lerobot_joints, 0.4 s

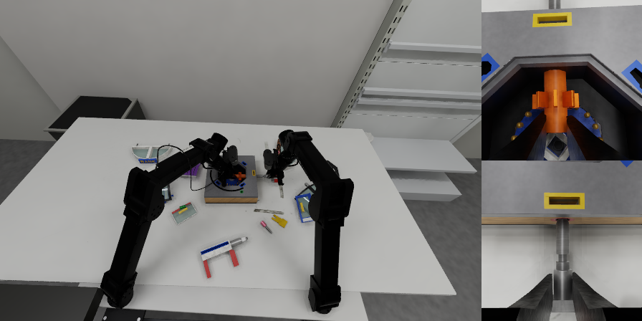R joints 11 131 119 -73 -21 -81, 444 -168 44, 5 37 -93, 100 4 6, 16. L joints -29 131 115 -48 27 55, 437 -19 42, 8 -59 -80, -100 -5 -6, 18. Camera -59 -33 739, 64 -1 -77, 2 -100 3
{"right_j1.pos": 11.0, "right_j2.pos": 131.4, "right_j3.pos": 118.9, "right_j4.pos": -73.2, "right_j5.pos": -20.8, "right_j6.pos": -80.6, "right_grip.pos": 18, "left_j1.pos": -29.3, "left_j2.pos": 130.9, "left_j3.pos": 115.1, "left_j4.pos": -47.5, "left_j5.pos": 27.0, "left_j6.pos": 55.0, "left_grip.pos": 20}

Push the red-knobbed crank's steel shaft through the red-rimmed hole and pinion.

{"right_j1.pos": 11.9, "right_j2.pos": 131.3, "right_j3.pos": 118.7, "right_j4.pos": -72.7, "right_j5.pos": -20.8, "right_j6.pos": -79.9, "right_grip.pos": 0, "left_j1.pos": -29.3, "left_j2.pos": 130.9, "left_j3.pos": 115.1, "left_j4.pos": -47.5, "left_j5.pos": 27.0, "left_j6.pos": 55.0, "left_grip.pos": 0}
